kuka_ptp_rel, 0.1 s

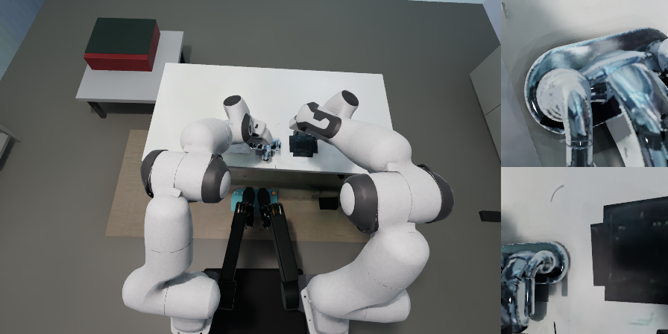R joints -4 22 7 -117 26 140 34, 603 -181 161, 5 33 -94, -8 -94 -33, 76. L joints -7 40 -10 -102 -18 138 63, 607 36 64, -13 -30 -94, -30 -89 33, 12. Camera 20 53 1127, 41 -1 -91, 2 -100 2

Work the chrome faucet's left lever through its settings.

R: PTP_REL {A1 0.01, A2 0.01, A3 0.01, A4 0.00, A5 0.02, A6 0.01, A7 -0.06}
R: GRIP(78.0)
L: PTP_REL {A1 -0.55, A2 -0.21, A3 0.27, A4 -0.49, A5 -0.73, A6 1.07, A7 -2.21}
L: GRIP(0.0)
